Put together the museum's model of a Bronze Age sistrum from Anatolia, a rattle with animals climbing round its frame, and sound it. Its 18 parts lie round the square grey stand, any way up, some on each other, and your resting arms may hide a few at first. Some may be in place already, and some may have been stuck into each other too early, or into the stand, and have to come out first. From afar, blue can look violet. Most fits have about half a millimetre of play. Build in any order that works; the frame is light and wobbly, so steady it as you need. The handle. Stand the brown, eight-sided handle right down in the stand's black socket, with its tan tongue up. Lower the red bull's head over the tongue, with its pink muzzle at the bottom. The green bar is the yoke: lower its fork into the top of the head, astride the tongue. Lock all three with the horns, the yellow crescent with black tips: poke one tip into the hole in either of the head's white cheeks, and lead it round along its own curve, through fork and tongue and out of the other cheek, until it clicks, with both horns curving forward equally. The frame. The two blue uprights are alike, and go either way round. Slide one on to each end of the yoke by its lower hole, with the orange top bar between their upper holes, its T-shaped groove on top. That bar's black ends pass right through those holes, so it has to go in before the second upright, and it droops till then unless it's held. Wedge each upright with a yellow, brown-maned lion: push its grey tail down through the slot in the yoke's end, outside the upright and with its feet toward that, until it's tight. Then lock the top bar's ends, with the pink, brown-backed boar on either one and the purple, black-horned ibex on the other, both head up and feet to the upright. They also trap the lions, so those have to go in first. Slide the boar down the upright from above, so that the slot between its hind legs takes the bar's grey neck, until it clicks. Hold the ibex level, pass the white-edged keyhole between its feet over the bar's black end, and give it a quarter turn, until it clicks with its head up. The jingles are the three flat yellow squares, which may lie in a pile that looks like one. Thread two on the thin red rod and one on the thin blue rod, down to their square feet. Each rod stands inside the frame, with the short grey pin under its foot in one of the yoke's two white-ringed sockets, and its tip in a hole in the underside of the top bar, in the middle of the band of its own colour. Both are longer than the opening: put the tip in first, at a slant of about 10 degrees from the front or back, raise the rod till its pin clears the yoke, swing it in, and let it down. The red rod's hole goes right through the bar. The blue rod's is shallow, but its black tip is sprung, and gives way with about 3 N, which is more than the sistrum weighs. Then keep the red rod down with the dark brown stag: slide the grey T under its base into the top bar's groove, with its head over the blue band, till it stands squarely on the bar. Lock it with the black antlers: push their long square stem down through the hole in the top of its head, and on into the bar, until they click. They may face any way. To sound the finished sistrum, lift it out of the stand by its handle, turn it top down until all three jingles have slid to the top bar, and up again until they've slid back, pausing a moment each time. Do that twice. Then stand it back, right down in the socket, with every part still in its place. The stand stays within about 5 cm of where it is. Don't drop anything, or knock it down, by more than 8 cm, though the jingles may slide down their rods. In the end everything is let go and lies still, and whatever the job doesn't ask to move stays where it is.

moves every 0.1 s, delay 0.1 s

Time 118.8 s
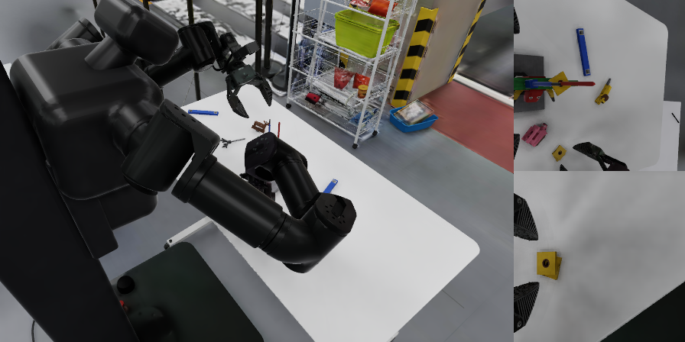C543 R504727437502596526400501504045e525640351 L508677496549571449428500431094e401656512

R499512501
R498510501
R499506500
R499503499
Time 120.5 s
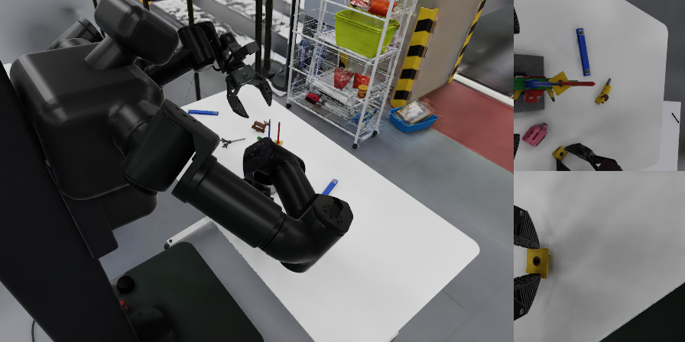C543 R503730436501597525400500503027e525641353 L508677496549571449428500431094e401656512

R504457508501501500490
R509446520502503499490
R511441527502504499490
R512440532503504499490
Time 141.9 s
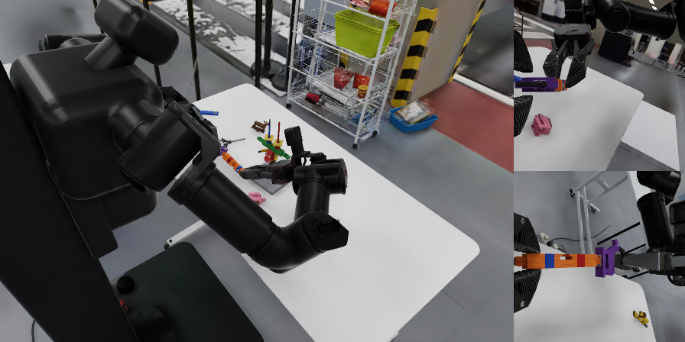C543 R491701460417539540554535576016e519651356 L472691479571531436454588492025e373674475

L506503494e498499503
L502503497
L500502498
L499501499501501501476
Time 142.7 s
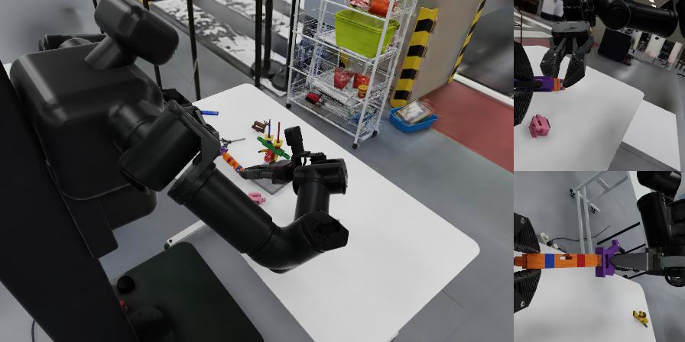C543 R491701460417540540554535576016e519651356 L474692478570531436454588492007e372674475

L500500500500500500494
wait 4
L500500500497499503494
L500500500494497506494
L499500499491496509494
L499500499488495512494
L499500499487494512494e483494498
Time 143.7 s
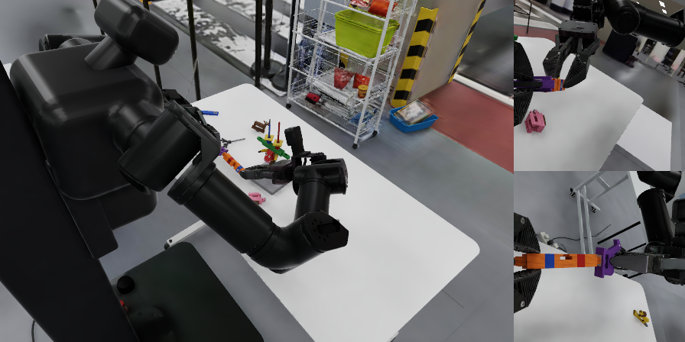C543 R491701460418540540554535576016e519651356 L474692478570532436446582480007e370673473

L499499499487494512494e483494498
L499500498487494512494
L499499498487494512494
L499499499487494512494
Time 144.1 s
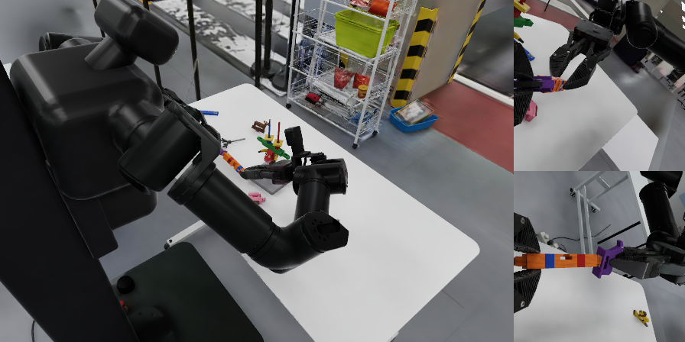C543 R491701460417540540554535576016e519651356 L474693478570532436435564460007e364671472

L499499499487494512494
L499499499487494511494
L499499499487494511494e490495499
L499500499487494512494e490495500
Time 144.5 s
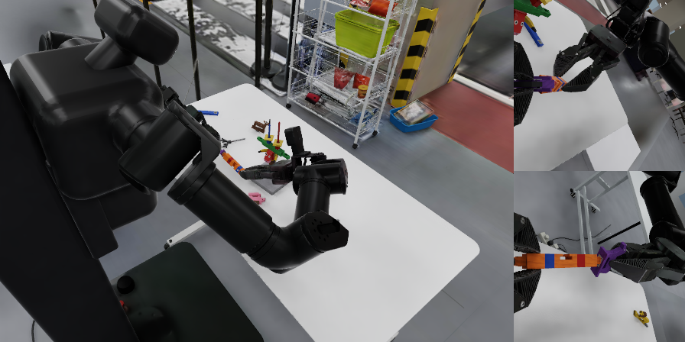C543 R491701460417540540554535576016e519651356 L474693477570532436429543444007e361670469

L499500499487494512494
L499499499487494512494
L499499499487494512494
L499499499487494512494
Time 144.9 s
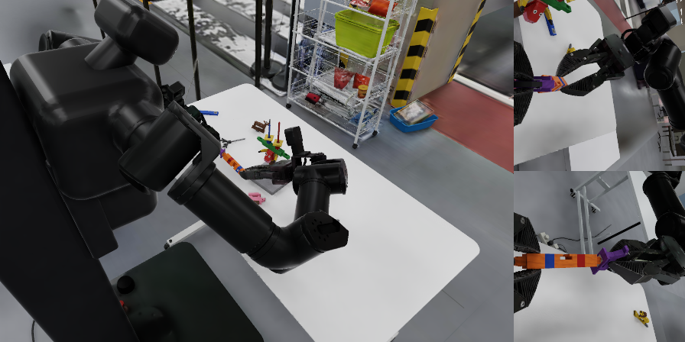C543 R491701460417540540554535576016e519651356 L473693477570533436430517431007e358669468

L499499499487494511494
L500499499487494511494
L500499499487494512494
L500498499487494512494
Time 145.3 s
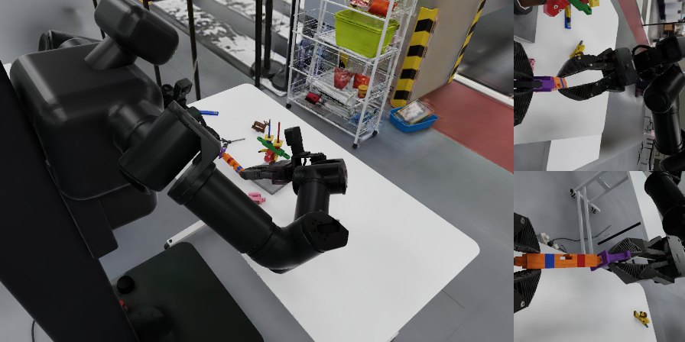C543 R491701460417540540554535576016e519651356 L473693477570532436436490424007e358669468

L500498500487494511494
L500498500490495509494
L501498500493497507494e501500506
L501498500496498503494e500499506
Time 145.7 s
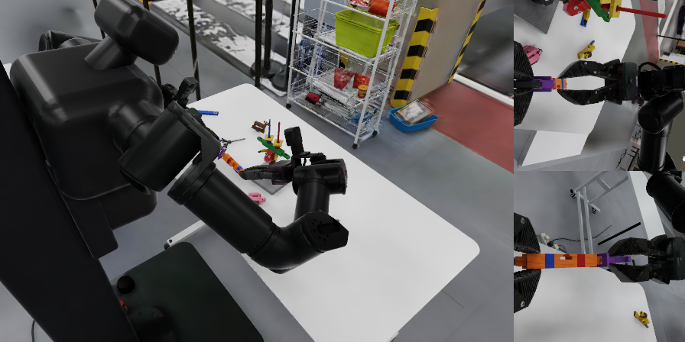C543 R490701460417540540554535576016e519651356 L473693477570533436445468423007e359670469

hold
hold
hold
hold
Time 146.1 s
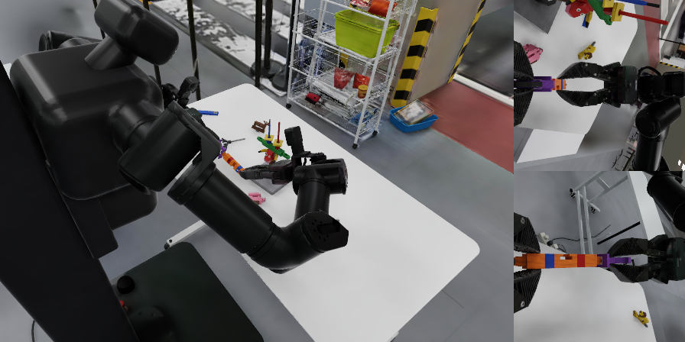C543 R491701460417540540554535576016e519651356 L473693477570533437447465423007e359669470

L499499501
L498499502
L496498503
L496498504
R502502500 L495499505
R502502500 L495499505
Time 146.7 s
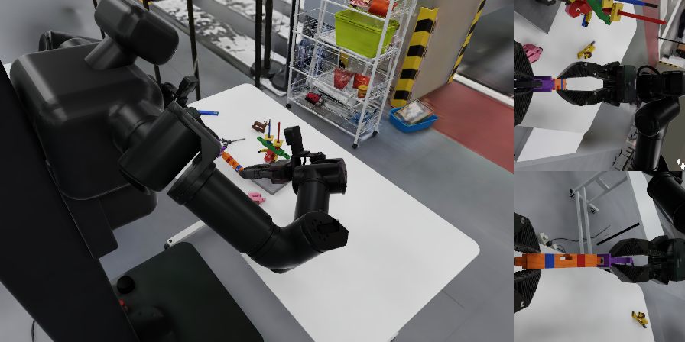C543 R490701461417539540554535577016e519651356 L472692478570532436446465423007e359669470

R501501499 L496499505
R501501500 L497499503
L498500502
hold
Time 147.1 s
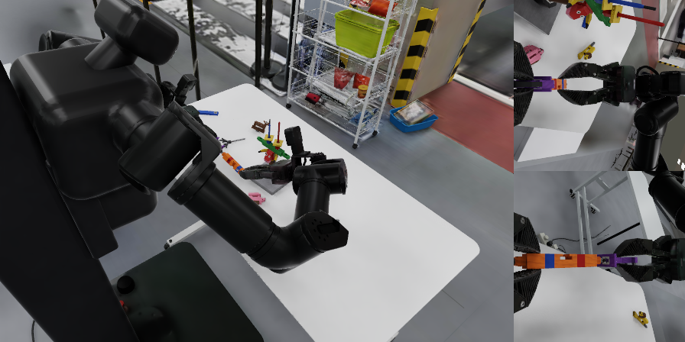C543 R491701460417539540554535577016e519651356 L471691479570532437446465423007e358669470

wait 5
L496499504
L491497508
L489501516505504502494
L488507521510508503494
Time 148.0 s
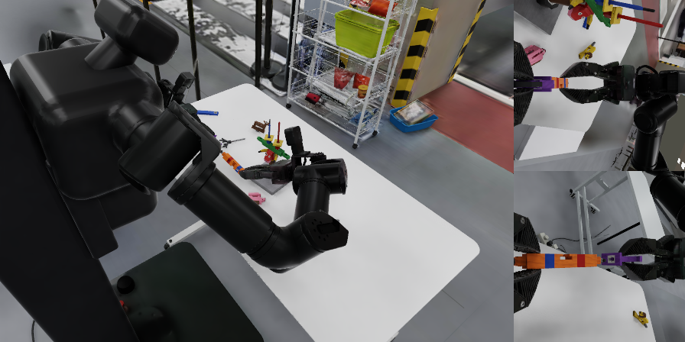C543 R491701461417539540554535577016e519651356 L468691481569533436445466424007e357667473

L490515528519513505494
L490521530524518507494
L490522532526520508494
L489524534527520508494
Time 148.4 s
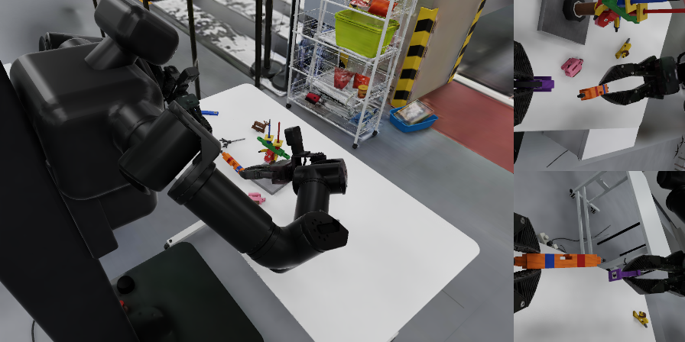C543 R491701461417539540554535577016e519651356 L463697492552557436432482429007e357661489

L489525533527521508494
L488525533526521509494e509470543
L488524533526521509494e510470538
L488524535527521508494
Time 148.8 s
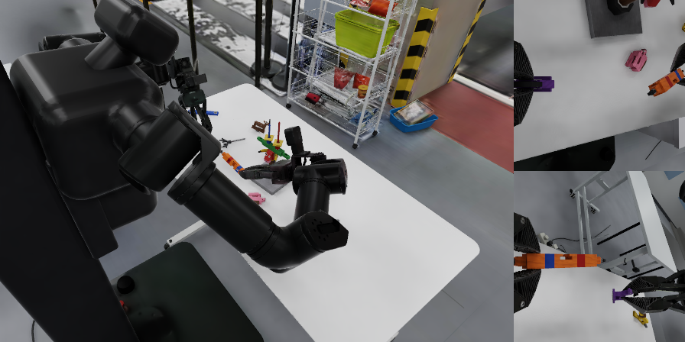C543 R491701461417539540554535577016e519651356 L458707507526584452414498449007e361651506

L489524533527521508494
L489523533526520508494
L490524528522518507494
L491526524519515507494
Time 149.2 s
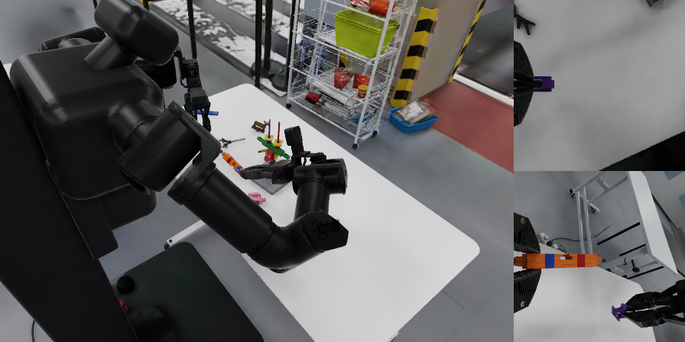C543 R491701461417539540554535577016e519651356 L453717521507599484403503476007e365645514

L495523513511509504494
L499518503504503501494e504500502
L500510501e502499502
L499504501
